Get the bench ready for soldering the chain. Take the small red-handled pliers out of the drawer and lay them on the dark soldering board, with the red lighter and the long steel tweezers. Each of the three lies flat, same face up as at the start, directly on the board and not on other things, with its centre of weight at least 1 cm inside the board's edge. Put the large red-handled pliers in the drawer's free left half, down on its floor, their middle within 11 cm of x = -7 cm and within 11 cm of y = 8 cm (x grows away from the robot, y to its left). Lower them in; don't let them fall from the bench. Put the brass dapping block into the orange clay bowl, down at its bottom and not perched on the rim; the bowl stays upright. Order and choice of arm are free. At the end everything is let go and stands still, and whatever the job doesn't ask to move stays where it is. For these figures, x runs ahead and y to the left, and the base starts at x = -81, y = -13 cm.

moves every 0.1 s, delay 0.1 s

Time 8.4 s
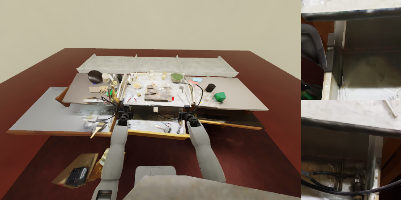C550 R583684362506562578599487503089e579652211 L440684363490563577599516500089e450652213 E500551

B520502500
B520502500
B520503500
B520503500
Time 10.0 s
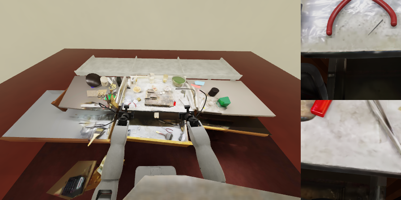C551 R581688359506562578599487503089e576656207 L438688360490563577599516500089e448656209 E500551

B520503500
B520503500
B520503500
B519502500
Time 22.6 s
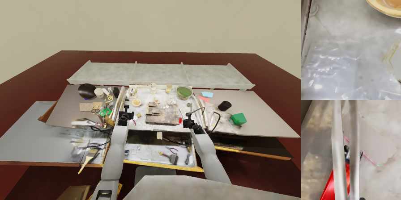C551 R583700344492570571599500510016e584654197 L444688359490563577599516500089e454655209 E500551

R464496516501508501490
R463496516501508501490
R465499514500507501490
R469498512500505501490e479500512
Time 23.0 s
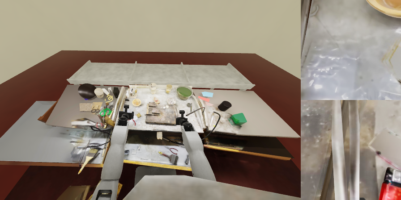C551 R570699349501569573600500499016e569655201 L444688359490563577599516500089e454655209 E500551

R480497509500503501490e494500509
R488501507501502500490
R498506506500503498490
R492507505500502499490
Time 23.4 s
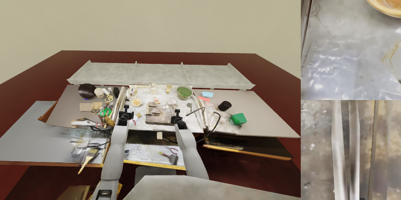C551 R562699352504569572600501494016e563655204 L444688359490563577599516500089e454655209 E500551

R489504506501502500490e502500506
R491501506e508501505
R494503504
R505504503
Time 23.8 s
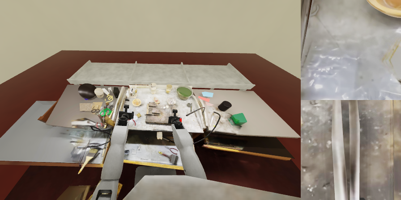C551 R557702353504569572600502492016e563655206 L444688359490563577599516500089e454655209 E500551

R503506502
R501505502e511501503
R500501503501500500520e511501503
R502498503501500499520
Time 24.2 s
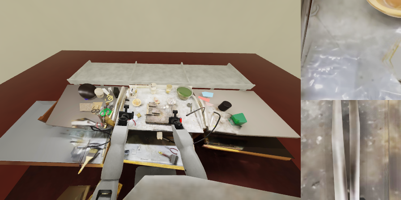C551 R559704353506569572600501491016e565656206 L444688359490563577599516500089e454655209 E500551

R502498503501500500518
R499498502
R499498502
R499499501
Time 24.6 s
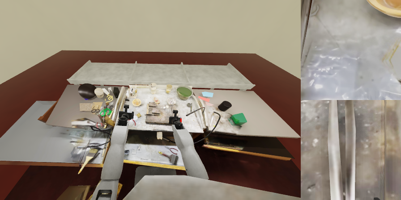C551 R560704353506569572600501491034e567656206 L444688359490563577599516500089e454655209 E500551

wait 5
R501486496
R503473491
R516479485500499499511
R529494481500499499511
R538506477499498499507e537498479
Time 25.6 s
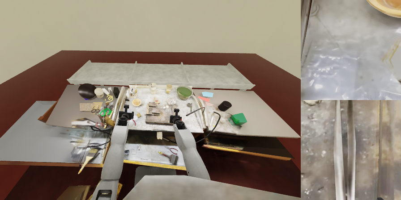C551 R561695351504567574600502493041e568655203 L444688359490563577599516500089e454655209 E500551

R529507482e530498484
R524506486499499498509
R519501491501499499509
R518501491501499500505
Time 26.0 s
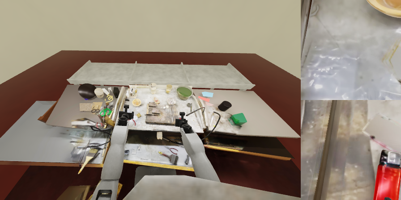C551 R572699345504569572600500494050e579655197 L444688359490563577599516500089e454655209 E500551

R520505489
R517504491499500499500
R510502493e516497494
R508501495500499500500e516497495
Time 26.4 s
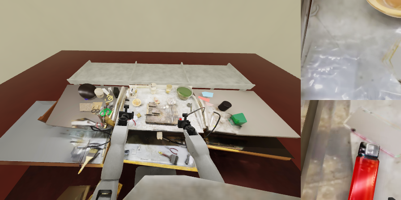C551 R578700342504569573600500494053e583654194 L444688359490563577599516500089e454655209 E500551

R510501495
R509502495
R508502495
R508501495500499500500
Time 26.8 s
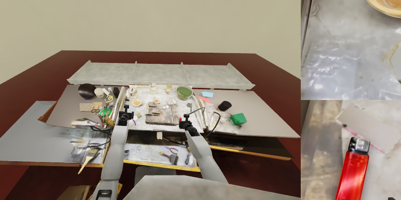C551 R581701340504569573600500495053e587653193 L444688359490563577599516500089e454655209 E500551

R505500496
R505500498
R503500499
hold
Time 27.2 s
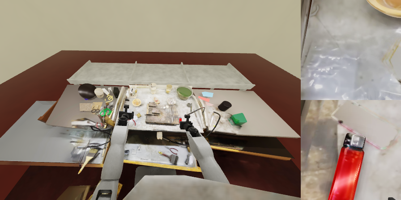C551 R582701339503569573600500496053e589653192 L444688359490563577599516500089e454655209 E500551

hold
R501507508
R502515516501499500500
R502521524
R502522526500498499500
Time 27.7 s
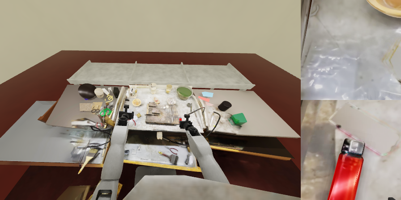C551 R583704343502568574600501497053e589654195 L444688359490563577599516500089e454655209 E500551

R502519520
R502514515
R502509507
R498507502
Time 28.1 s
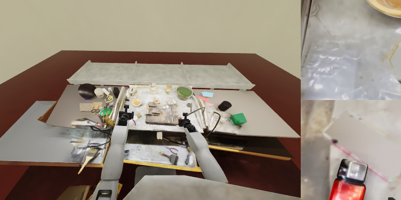C551 R583711350502568574600500498053e589654203 L444688359490563577599516500089e454655209 E500551

R499505500
R499506499
R499504499500500500460
R499502500500500500460
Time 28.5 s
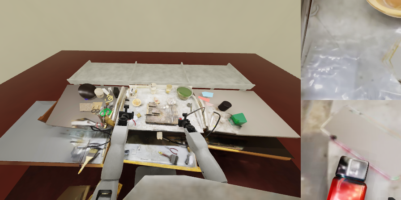C551 R584713350502568574600500498046e589654204 L444688359490563577599516500089e454655209 E500551

R500500500500499500461
R500501500500499500478
R500501500500500499478
R500501500500500499478
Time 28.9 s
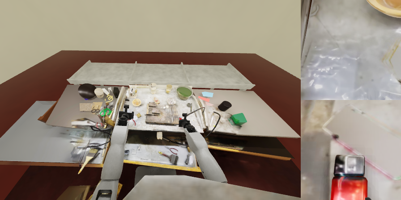C551 R583713350501568574600501498023e589654204 L444688359490563577599516500089e454655209 E500551

R496487498
R492474497
R490464496
R492462497
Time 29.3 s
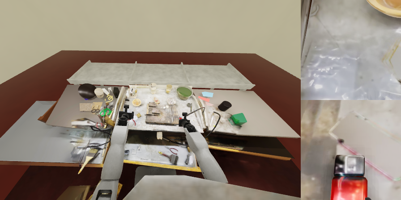C551 R582707350501568573600499499023e589654203 L444688359490563577599516500089e454655209 E500551

R496477498
R500492499
hold
R502502498
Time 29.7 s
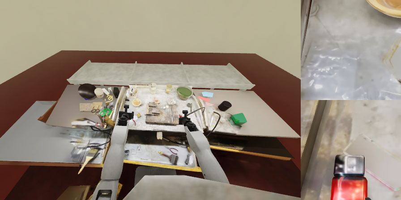C551 R579698350501567574600499499023e589654201 L444688359490563577599516500089e454655209 E500551

R502501498
hold
hold
hold
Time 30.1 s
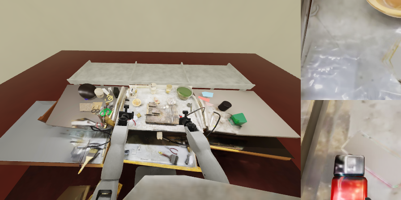C551 R580699349501567574600499499023e589654201 L444688359490563577599516500089e454655209 E500551

hold
R491499500500496500490
R482499500500491500490
R469500500500485500490
R467499501500482500490
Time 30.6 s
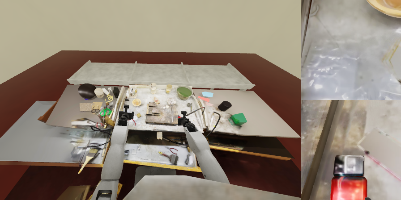C551 R574700348495568573600501507023e591654201 L444688359490563577599516500089e454655209 E500551

R467496503501481499490
R468495504502481499490
R468496503501481499490
R467497503501481499490
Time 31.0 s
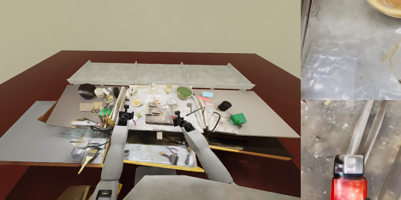C551 R559699348475568569594502533023e600652206 L444688359490563577599516500089e454655209 E500551

R467496504502481498490
R467495505502481499490
R467495504501481499490
R468495505501482499490
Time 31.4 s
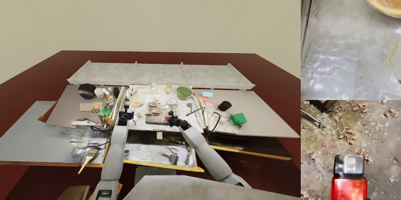C551 R543699347457568560582501557023e606650214 L444688359490563577599516500089e454655209 E500551

R467495506502481499490
R466495505502481500490
R481496506502489500490
R485496507502491499490
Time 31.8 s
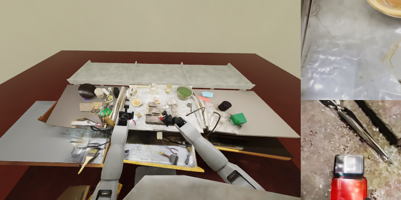C551 R529699346443567547565501576022e609647225 L444688359490563577599516500089e454655209 E500551

R482499502501489499490
R479501500500489500490
R486500505501492500490
R489503504501494500490
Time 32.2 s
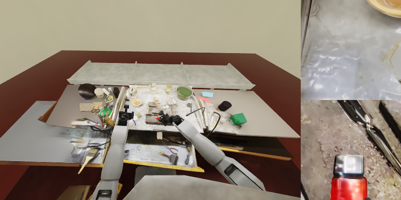C551 R522699346438568540555501584023e609646231 L444688359490563577599516500089e454655209 E500551

R491505502501495500490
R491505501501495500490
R493505500500496500490
R497505501
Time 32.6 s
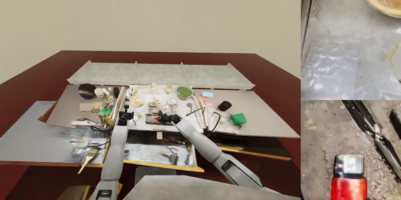C551 R519701347436568536549501587022e608646235 L444688359490563577599516500089e454655209 E500551

R498504502
R499506501
R499507500
R499504500501499500520
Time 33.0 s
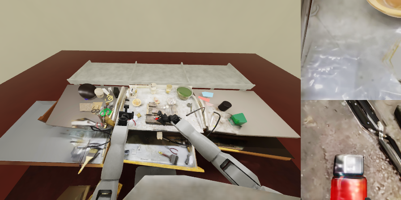C551 R519703347435568536549501587022e607646235 L444688359490563577599516500089e454655209 E500551

R499501500501499499520
R499500500501499499518
hold
hold
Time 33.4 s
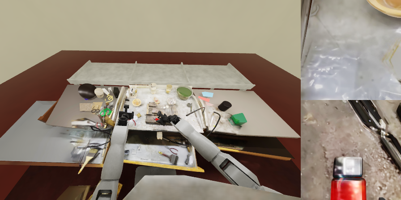C551 R519704347436568536548500587041e607646235 L444688359490563577599516500089e454655209 E500551

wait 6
R504487497
R509474493
R517476482
R524488474
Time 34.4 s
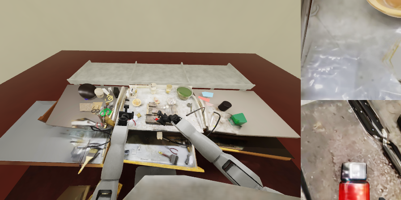C551 R519698346435567536547499588041e610645234 L444688359490563577599516500089e454655209 E500551

R526500465
R517506473
R517505474498500500500
R519499474
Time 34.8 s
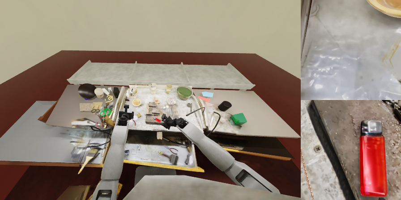C551 R527697335436568535547499588041e620643224 L444688359490563577599516500089e454655209 E500551

R521497468
R519505474
R517505473499499500500
R518501473
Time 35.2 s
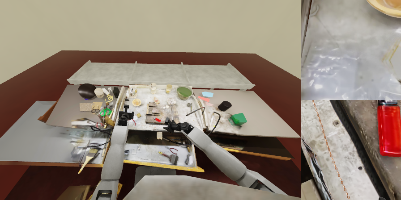C551 R534696326435568535547500588041e627640216 L444688359490563577599516500089e454655209 E500551

R521498469
R519503475
R517504473
R518501472
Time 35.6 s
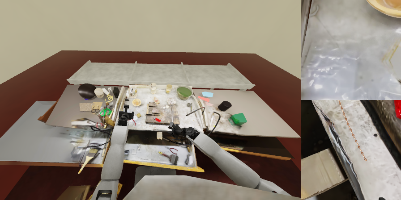C551 R541697316435568535547500588041e634635208 L444688359490563577599516500089e454655209 E500551

R520498467500499502500
R518504473
R518508475
R519508474
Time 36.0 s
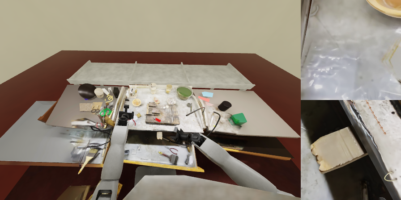C551 R547696306434567534545500589041e641630200 L444688359490563577599516500089e454655209 E500551

R523509469
R517510473
R514517480498499499500
R513522485
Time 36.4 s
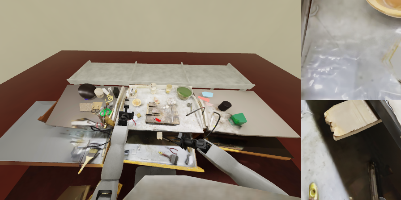C551 R554700296434567533545500589041e645624193 L444688359490563577599516500089e454655209 E500551

R515528483500500499500
R513525484
R508527488
R507531495499499499500
